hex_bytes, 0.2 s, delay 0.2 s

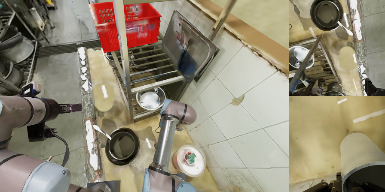R 392 1281 482, 50 86 5, -6 -2 100, 8. L -304 460 220, -3 87 49, -100 1 -7, 88. Camera 1432, 4 85 53, 100 -4 0

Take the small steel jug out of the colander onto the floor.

8187FE829800800800FFD800800800800800800000
